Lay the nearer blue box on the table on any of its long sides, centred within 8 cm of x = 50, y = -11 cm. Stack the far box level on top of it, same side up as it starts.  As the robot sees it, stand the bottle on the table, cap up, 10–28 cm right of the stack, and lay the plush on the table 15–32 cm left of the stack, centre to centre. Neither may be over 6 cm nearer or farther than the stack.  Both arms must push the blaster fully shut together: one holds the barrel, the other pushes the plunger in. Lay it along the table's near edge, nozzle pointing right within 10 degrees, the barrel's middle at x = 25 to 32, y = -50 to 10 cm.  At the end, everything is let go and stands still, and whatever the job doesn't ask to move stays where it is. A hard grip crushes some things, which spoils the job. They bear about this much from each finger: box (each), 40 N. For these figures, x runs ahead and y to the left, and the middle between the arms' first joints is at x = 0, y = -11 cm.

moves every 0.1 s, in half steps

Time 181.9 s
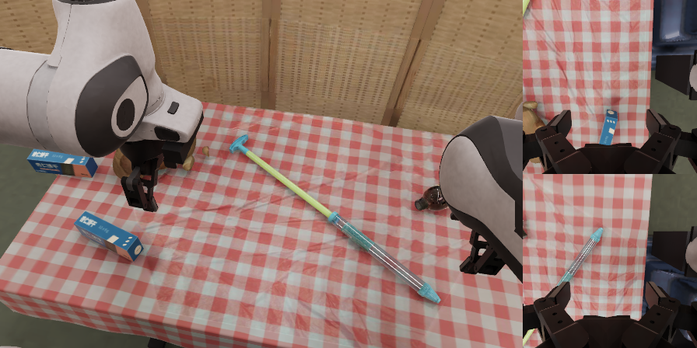C551 R579630317501600500482500402085e556546201 L458627343501600502478502402085e433546225

R499510506500500500470 L507512519500500500470
R496522513500502500470 L513524540500502500470
R494540525500504500473 L526544577500506500473
R490558534500508500482 L537562605498510500482
R485578543498518500491 L548580634494518501491
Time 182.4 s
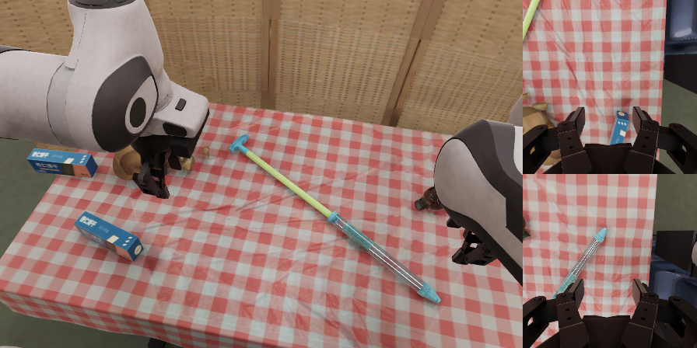C551 R579633320502600501480502402055e556544204 L460631352501600505476505403055e435543234

R480590550498526502500 L555592653492526503500
R478602557496534503500 L560600666492532503500
R478608561496538503500 L561604672492534503500
R481612562496542503500 L559604674492536503500
R483612564496544503500 L557602675494536503500
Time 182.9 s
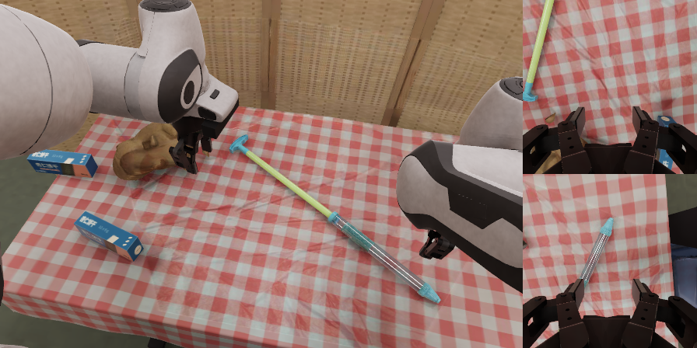C551 R575649330502600501461502408055e558539221 L470647378501600503458503409055e442538269

R485612566496544503500 L558600677494536503500
R486610568497544505500 L558600677496536503500
R484608570499544504500 L558600677496536503500
R484608572499544504500 L558602679496536503500
R485604566499538504500 L558606677498536502500
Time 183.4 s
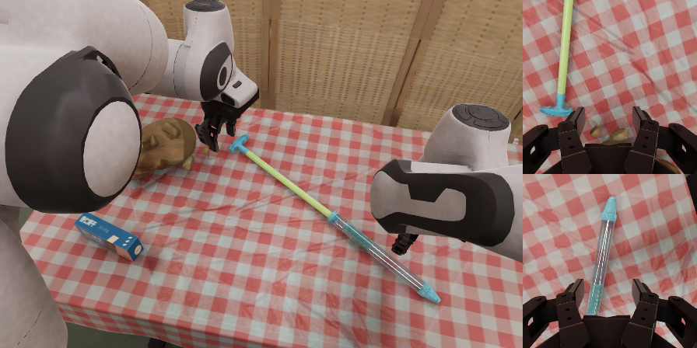C551 R573667340501600501439502421055e561538243 L479662406502600501440502420055e450549301

R488598559496534503500 L557608675498534502500
R492586548496524503500 L549606654496526503500
R497578539498518500500 L544602636496520503500
R499562529498510500500 L531590598496514503500
R502552520500506500500 L520578570496510503500
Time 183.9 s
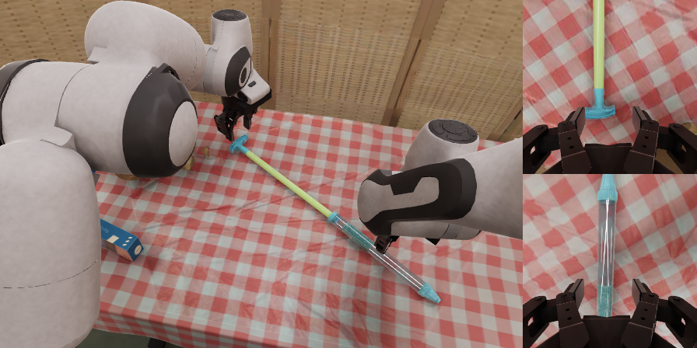C551 R571680346499600500429500429055e565540259 L487679429502600501430502429055e456567322

R500534514 L511552541496506503500
R502522510 L506528523496504503500
R501514508 L504512513
R503510508 L503504508
R503510508 L503504504
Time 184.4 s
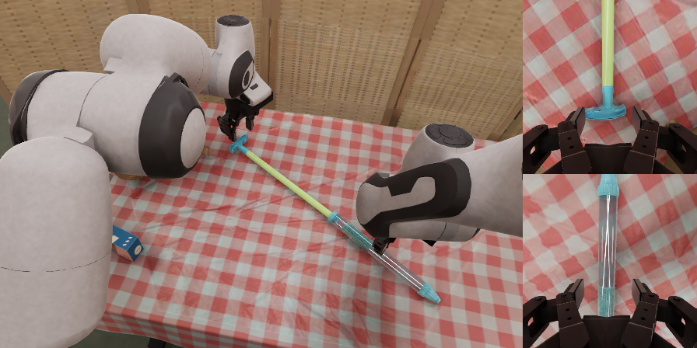C551 R571683347499600500429500430055e566541262 L488683433501600501429502429055e457573327

R503510506 L502506502
R501510506 L502510502
R501508504 L500510502
R498506502 L500506502
hold
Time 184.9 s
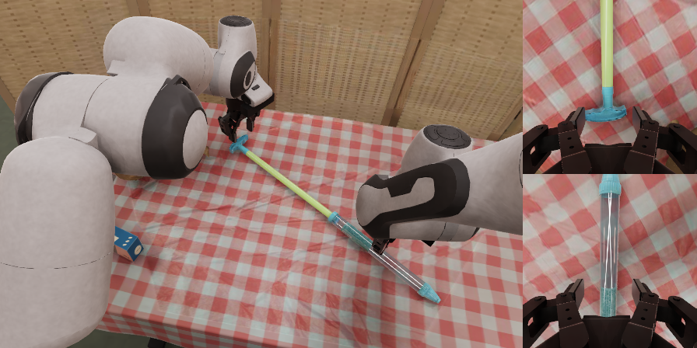C551 R571684348500600500428500430055e566542263 L488685433500600500428500430055e457575328

hold
hold
hold
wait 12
R506522497 L508524497
R509548494500502500500 L515548495
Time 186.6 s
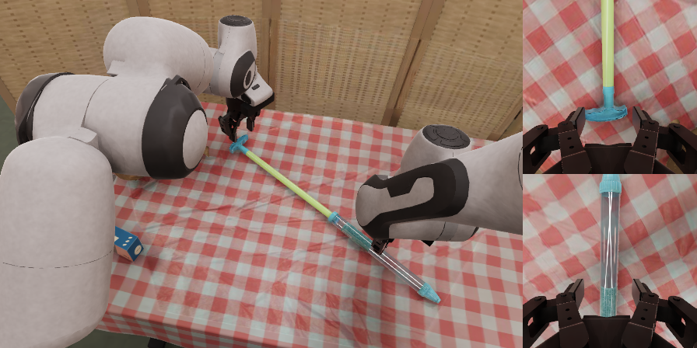C551 R571685348500600501428500430055e566542265 L489685433500600499428500430055e457575328

R509572494 L518572497
R509590494 L517588503
R508588497 L512586510
R506578499 L511576514
R504554501 L509550519506500501500
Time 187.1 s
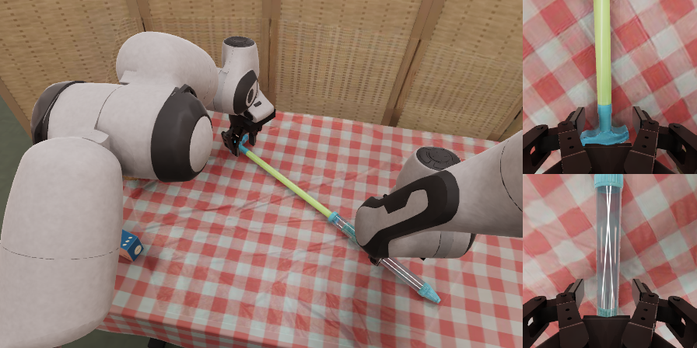C551 R572697347499600500428500431055e569546273 L490697430500600497428498431055e458580331

R505532505 L510528521506500501500
R504516510500500498460 L510514523506500501460
R504510511500500498460 L510506523508498501460
R504508510500502498460 L510508523506498501460
R503510508498502500460 L510510521506498501460
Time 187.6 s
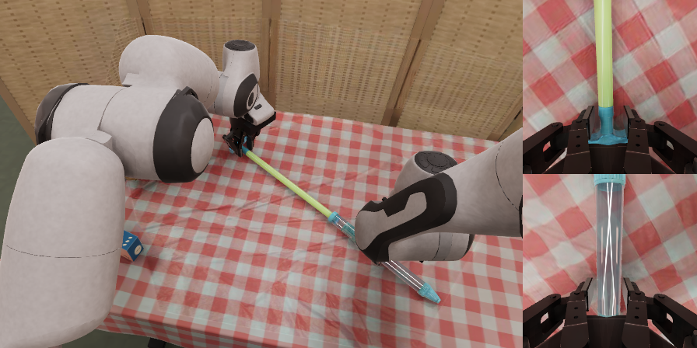C551 R572698347500600500428500431030e570547275 L490699431500600498427499431029e458581331

R501510506498500500466 L507510517506498501466
R501510504498500500474 L504510513504498501475
R498510500498498500474 L499508508502498502482
R498510498498498500474 L499508504502498502482
R498510498 L496508503500500502482
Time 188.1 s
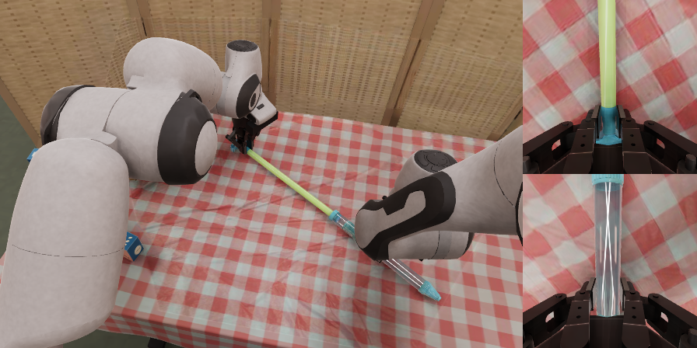C551 R573698348500600501427501432026e569547275 L491699433500600500428500431018e459582332

R497510496 L496508503
R497510496 L496508501
R499510496 L496508501
R499510496 L496508499
R499506494 L495504497
R499502494 L495500493
R499488492 L495486493
R499476492 L495474493
R496464490 L493462481500498500490
R494450487498494500490 L491448469
R491446481498490500490 L486444442500494500490
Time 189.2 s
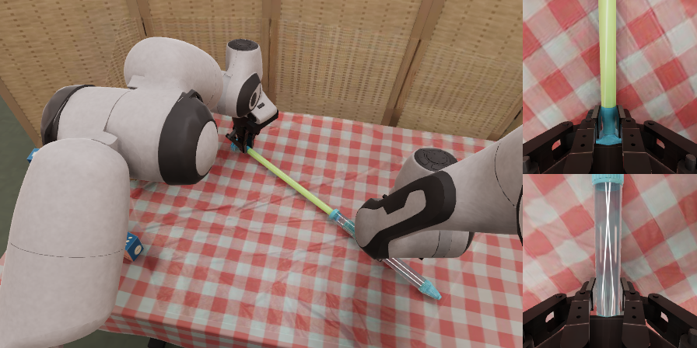C551 R573697348500600501427501431026e569547275 L491698433500600500428500430018e459581331

R485444474498488500490 L483442416498490500490
R477454461498484502490 L482450377498486500490
R471462452496482503490 L483456349498484500490
R466468443498476502490 L488462315498480498490
R461470440498474502490 L490464295498476498490
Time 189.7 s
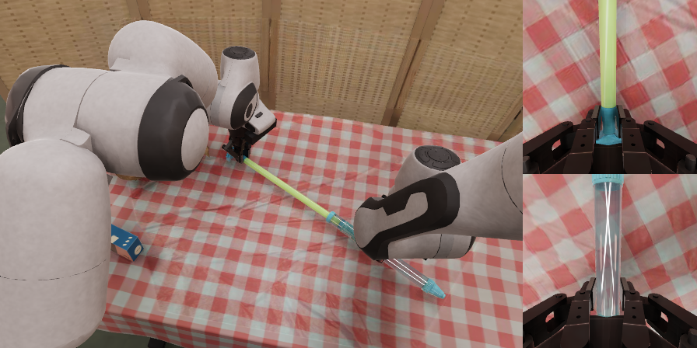C551 R571694345501600500433501426026e568544270 L489695418499600500434500425018e458569322

R458470436498470502490 L494464280498474498490
R456470435500468502490 L499462275500472498490
R456470435500468500490 L505462276500470498490
R456472433502468500490 L510462279501470496490
R458472432502468500490 L513462288501470496490
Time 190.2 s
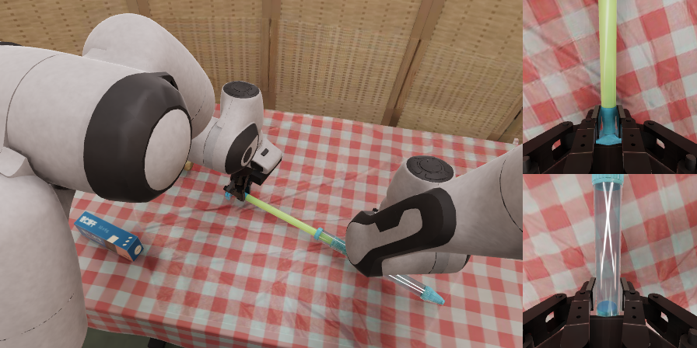C551 R565692337500600499445499417026e565542264 L491694384498600499446498416018e458553306

R458474432502466502490 L517464296501470496490
R460476432502466502490 L523464305501470496490
R462476434502468502490 L530466312501470496490
R462478434504468499490 L530468324503470495490
R462478434504468499490 L527470333503470495490
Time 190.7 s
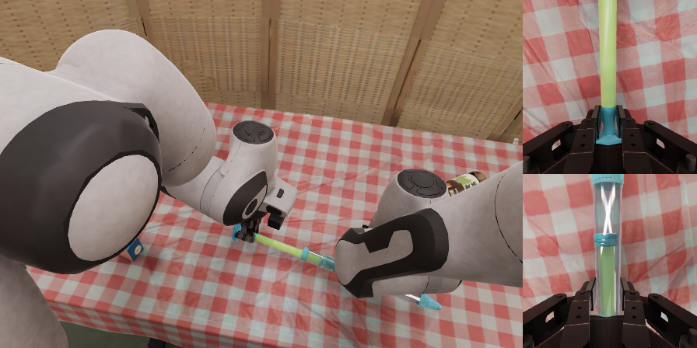C551 R559691328500600498460498409026e562540257 L497692354498600499461498408018e456544290

R464480435504468499490 L518472349503472495490
R468480435502470500490 L510474362503474495490
R473480440502472500490 L504474382503476495490
R476482445504476501490 L500476396504478497490
R481488452504478501490 L497482415504482497490
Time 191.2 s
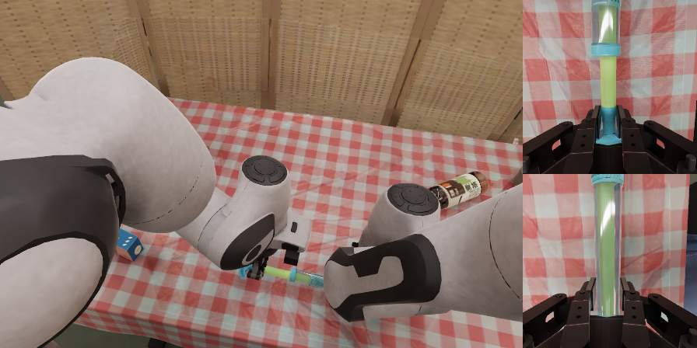C551 R553690321500600499473499404026e559538251 L501691334499600499475499403018e454540279

R484496458504482499490 L495490428504484497490
R490510465502486500490 L496506444502488498490
R491522471502488500490 L500518455502492498490
R490530477502490500490 L506526464502494498490
R491538481502492500490 L512534474
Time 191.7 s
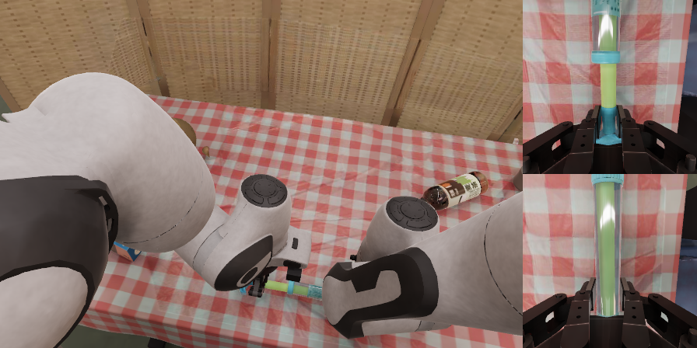C551 R552693317500600499478499402026e559539251 L501693327499600500480499402018e455540277

R491534485502494500490 L515530479
R492528487 L517524483
R490518490 L516512485
R488508492 L516504489
R489502494 L515498491
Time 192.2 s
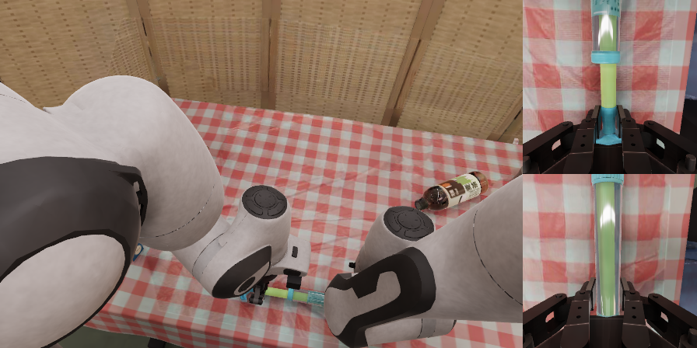C551 R553697316500600499479499402026e560540257 L501698326499600499481499402018e457542281

R489498496 L515494493
R489498496 L515494493
R489498496 L515492493
R489498496 L515494493
R489498496 L515494493
R491506495 L511502496
R493512497 L508510497
R493512497502498500524 L508510497502500498532
R493512495500498500524 L507508495502500498532
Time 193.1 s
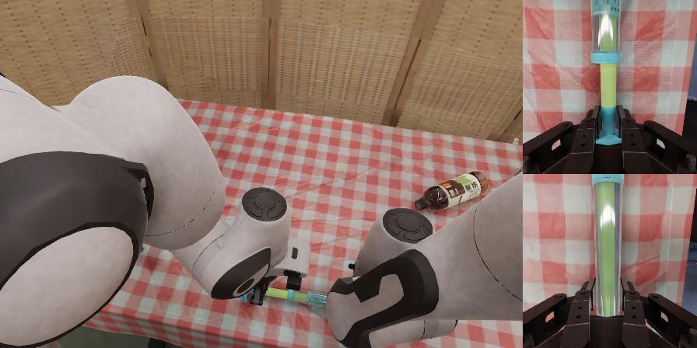C551 R553698316500600500480500402029e561540258 L501698326500600500481500402022e458542282

R493506497500498500524 L508502497502500498532
R495502497500500500517 L498502490498500500523
R498476498502500502509 L491480485498500502514
R498452498 L489456484498500502506
R507418507502500500535 L475424486496500503528
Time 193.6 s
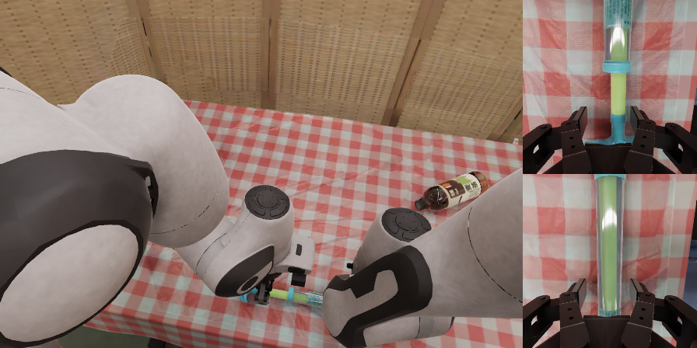C551 R552697317499600500480499402051e560540257 L504697328501600501482501402051e457542281

R520390511500498498535 L459394489496502503528
R547380536501492494533 L421384500498504502525
R567382555503488491524 L390386507498506502516
R595408579503482483516 L346410515498510502508
R618434593500474476507 L318436516496512503500
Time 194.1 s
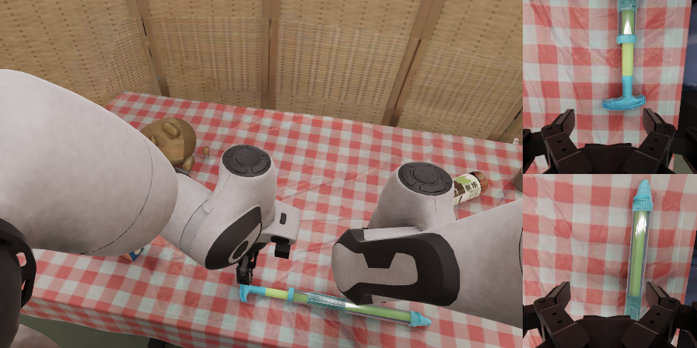C551 R560679329505600503486504401085e559538243 L493680335501600502479502402077e445538266

R630464603497470472500 L306462516496516503500
R631484609497468470500 L305480514496518503500
R628498616495466470500 L311488513496520503500
R624504618495466470500 L319492512494520501500
R623504622495468470500 L326492512494520501500
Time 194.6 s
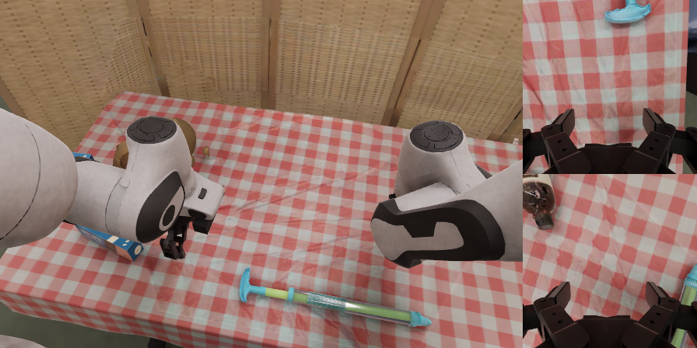C551 R583675350523597509510507401085e565540256 L459676346501600503471503404077e436537260

R624502626496468468500 L332492515494522501500
R624498628496470468500 L335492519494522501500
R626496630498470468500 L338492525492522501500
R624498628498472468500 L342500526492520501500
R624500626499474470500 L347508529490520502500
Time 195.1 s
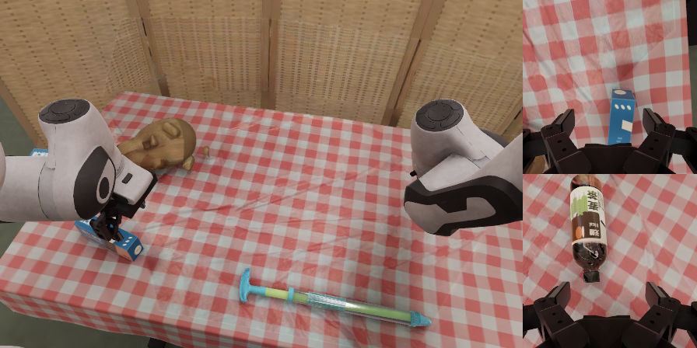C551 R605675373539591517532504405085e574547272 L427673355500600505462504408077e433538262

R609508613498480476500 L368520523490518502500
R595514601497484482500 L387528518490514500500
R568522573496490489500 L430540506489510498500
R545526549497494492500 L465548498491508497500
R527516528497496494500 L492540491493506497500
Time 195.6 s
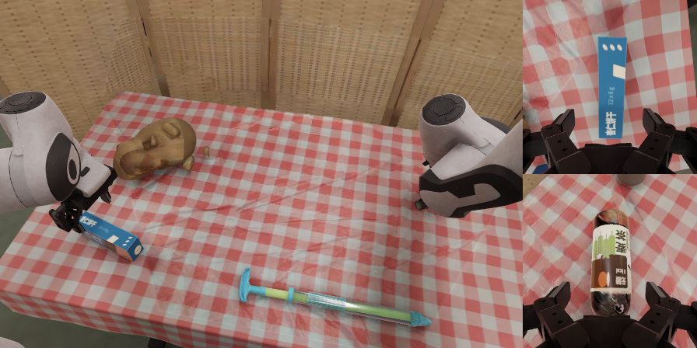C551 R618681387545587520539501408085e580555284 L407677361498600502457501410077e432539274

R517502515 L506528487495504495500
R512488510 L511516484495502495500
R510478508 L516506485497502494500
R509476505 L518504485499502492500
R509480503 L519504482499502492500
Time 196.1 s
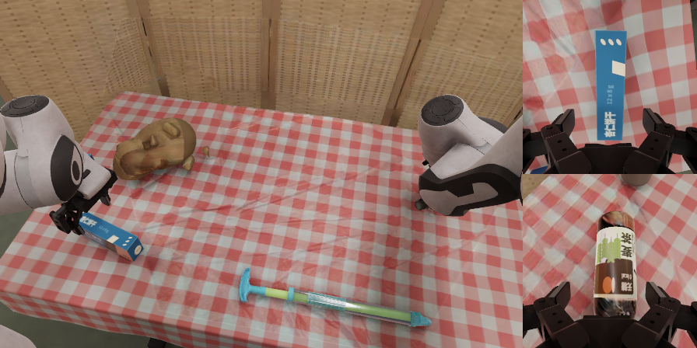C551 R619682389545587520540501408085e581557287 L406680361498600501456500410077e433539278

R506484497 L517504483497502494500
R505490493 L515504483
R503492491 L514502485
R501496492 L508498488
R499498492 L503496491
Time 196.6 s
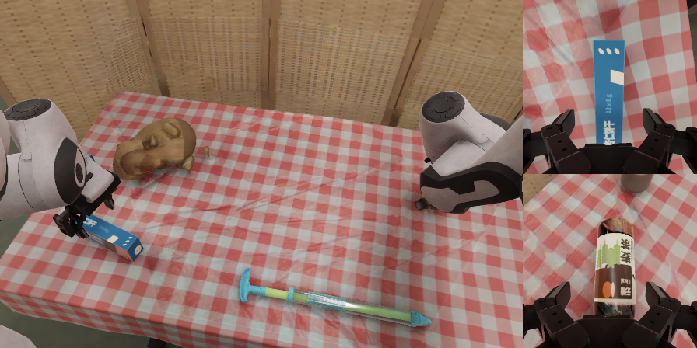C551 R620680390546586520540499408085e581557286 L408681359499600500455499411077e433539278

R497502492 L501494496
R497502492 L500492498
R495502493 L500494498
R497502494 L498496498
hold
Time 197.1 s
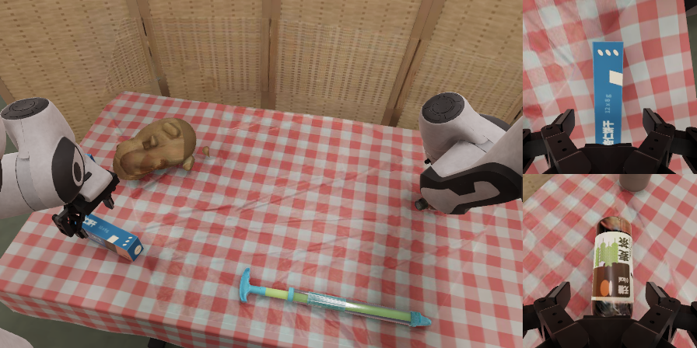C551 R620680389546586519540499408085e581556286 L408680359500600500456500410077e433539277

hold
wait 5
R507520503502502502500 L500518502
R515538505 L503536504
R526562510502506502500 L503560506
R536584518502506502500 L502580510
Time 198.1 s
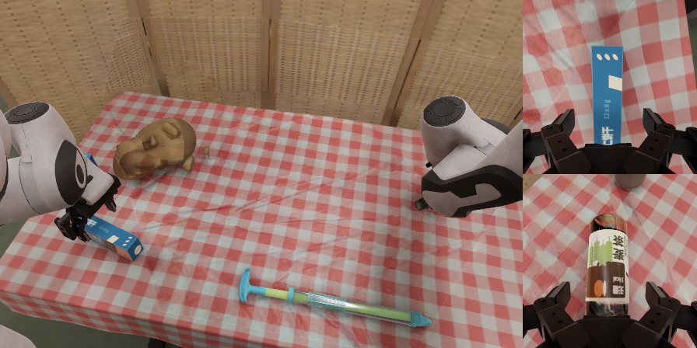C551 R621683387546587517538498408085e582558287 L410683358502600499456500410077e434540279

R539588526504504501500 L496582513
R537582536 L492576514
R533570539 L490564514
R527558540506500499500 L487554517
R521538537506500499500 L485536519
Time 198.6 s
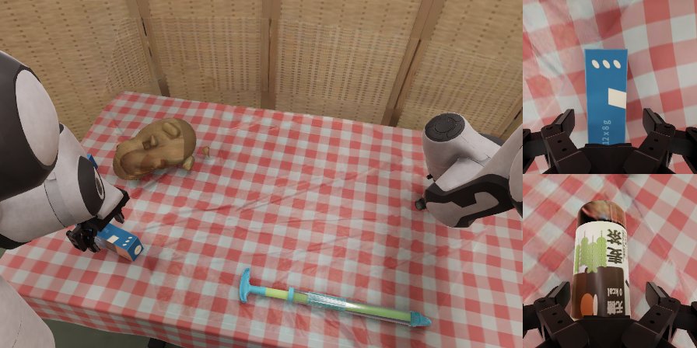C551 R626695387546588516537497407085e585564293 L411694357502600498456499410077e436543290

R514526534506500499500 L483524519
R511516530508500499460 L485516519503500504460
R509512527508500499460 L485510521505500503460
R508512525506500499460 L487510519505500503460
R508512523506498499460 L487510519503500506467
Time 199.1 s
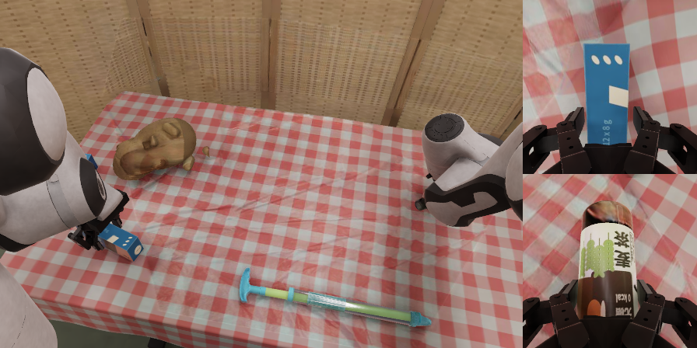C551 R627696389546587517537499407063e585566294 L410695358502600499456500410052e436544293

R509514517504500497460 L490510514501500504476
R506514513504500497460 L494508509501500504485
R504514511502500500460 L497506507500500502494
R504514510502500500460 L499506504
R502514510 L498506502
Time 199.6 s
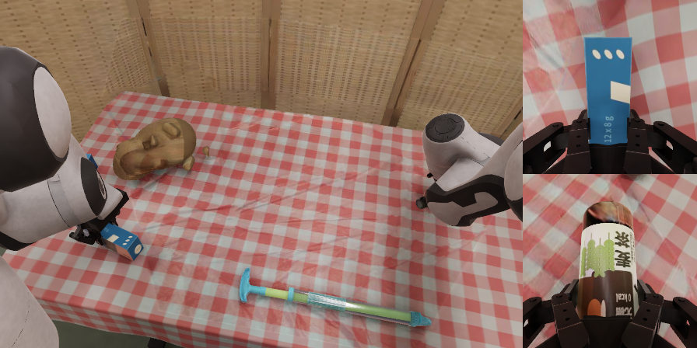C551 R628696390546587518537500407062e585566294 L409696359501600500455500410033e437544294

R501514508 L498506502
R499514506 L498506502
R499514504 L498506502
R498514502 L498506502
R496514503 L498506502
R496494503 L500482502
R496472503 L500460502
R487446498499500504490 L531434505
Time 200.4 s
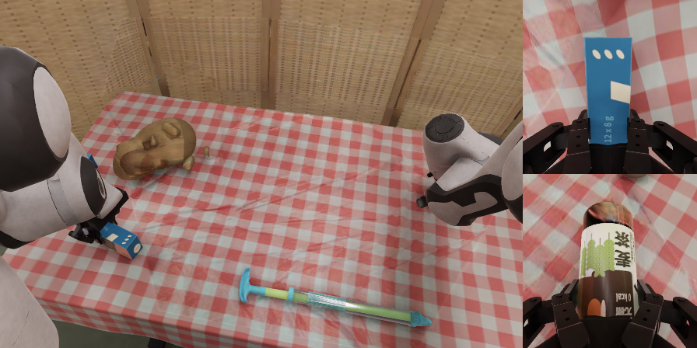C551 R628696391547587518536500407061e586566294 L409695360499600500455500411033e437544293

R480420491498500511490 L562410505
R460402481492500526490 L612410505500492498500
R448386469489502539490 L647420503499490496500
R434388449481502552490 L668442497499486496500
R426396436479502563490 L675464490497486496500
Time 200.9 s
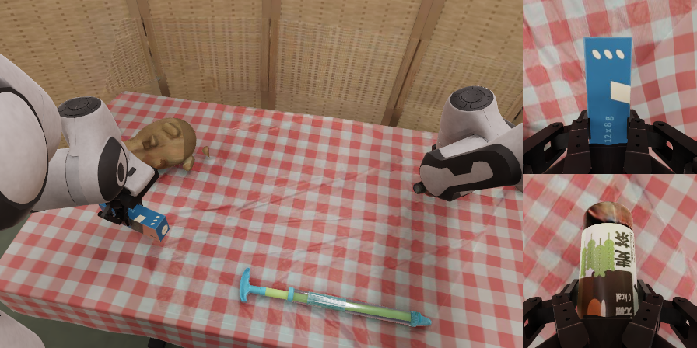C551 R621686391526596513531504405061e588562288 L430683366500600501458501409033e438540283

R414412428476500569490 L670478486498484498500
R408424427476500573490 L664486487498484500500
R402436428477500575490 L659486490498482500500
R397440433479498577490 L658486497498482500500
R394442441479498579490 L655488505496482501500
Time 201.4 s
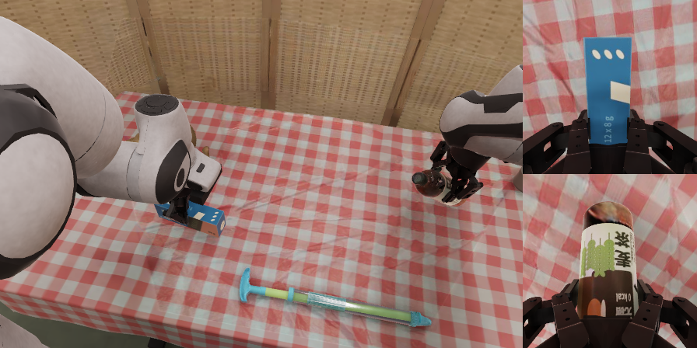C551 R607678380481598499523503403061e595558280 L462682366501600502465502406033e445540282

R393442448482498580490 L656492511496482501500
R390444454482500582490 L657494515494482501500
R389446457485500586490 L657496515494480503500
R389450459485500586490 L657498517494480503500
R389450461487500586490 L658498519496480503500
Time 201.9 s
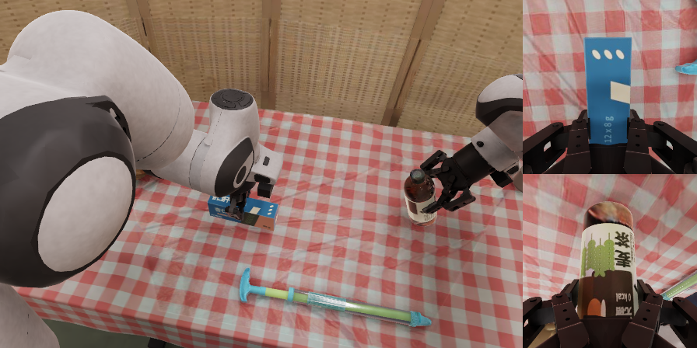C551 R591674370438578489516499401061e602561278 L493682368502600502473502404033e454543288

R389452461489500577490 L658504519496482503500
R388452461492500568490 L656510521496484503500
R396466465497498551490 L638526520495488505500
R404478464500496536490 L617540520497490505500
R426488470504494524490 L574550517497492505500
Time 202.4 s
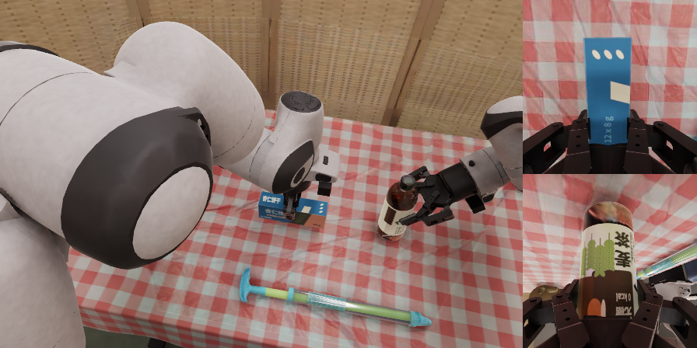C551 R577677364418555487513496401061e610568280 L521686370502600501478501402033e466550296

R443494478505494517490 L537556514497492507500
R461496489506496513490 L511548514499494504500
R468502491508496511490 L498538514501494504500
R468502491506496509490 L498518514
R468500493506496509490 L498500513
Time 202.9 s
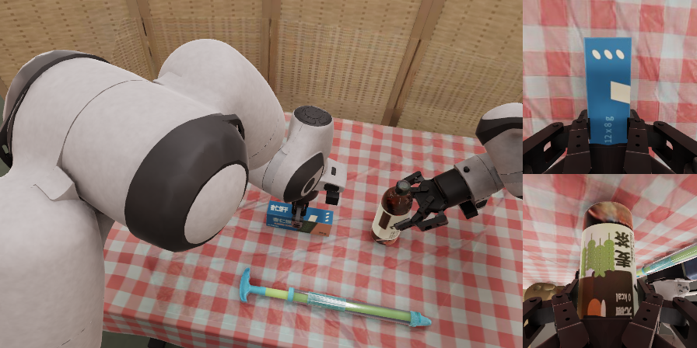C551 R575678363416553486514497401061e610569280 L525695370501600498479499402033e471555302

R468500493506496509490 L498498513
R468500493506496509490 L496498511
R468500493506496509490 L496498511
R468500493506496509490 L496498511
R468500493506496509490 L496498511
R468500493506496509490 L495498509
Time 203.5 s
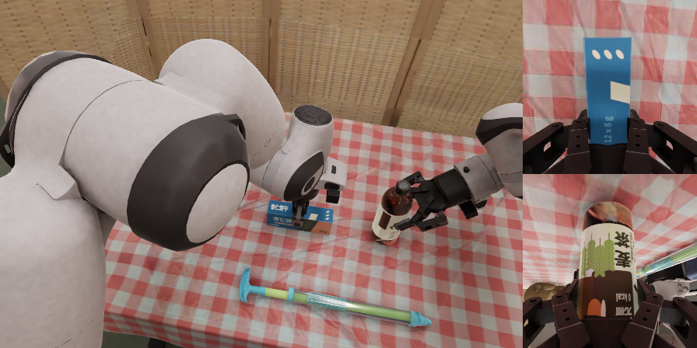C551 R575678363416553486514497401061e610569280 L525695371501600499481499402033e472556302

R468500493506496509490 L495498505
R468500493506496509490 L496498503
R468500493506496509490 L496498501
R468500493506496509490 L498498500
R468500493506496509490
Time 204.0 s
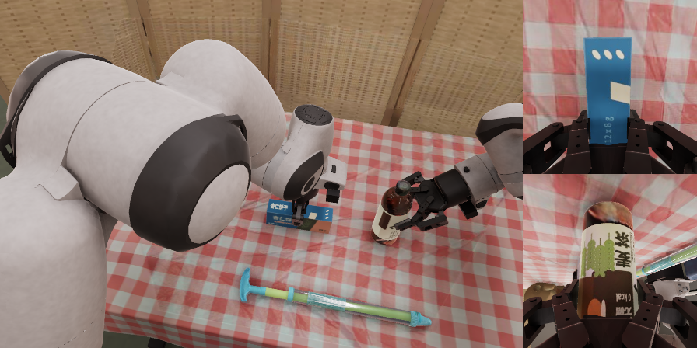C551 R575678363416553486514497401061e610569280 L525695372500600500481500402033e472556302

R468500493506496509490
R468500493506496509490
R468500493506496509490
R468500493506496509490
R468500493506496509490
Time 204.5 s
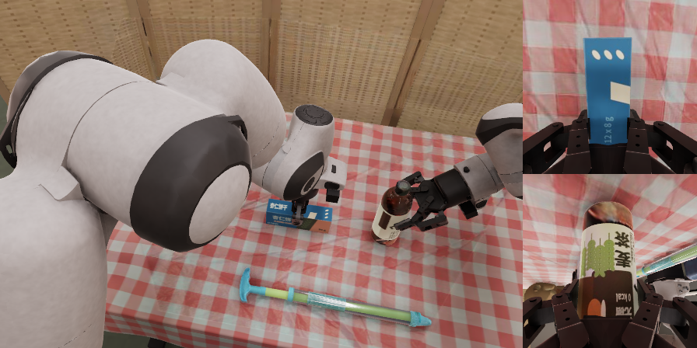C551 R575678363416553486514497401061e610569280 L524695372500600500481500402033e472556302

R468500493506496509490
R468500493506496509490 L499498496
R468500493506496509490 L501498496
R468500493506496509490 L501498496
R468500493506496509490 L501498496
R468500493506496509490 L499498496
R468500493506496509490 L499498496
R477500494506496509524 L499502496
R485498497506496509524 L499506496
R483498497506496509524 L499506496500502500533
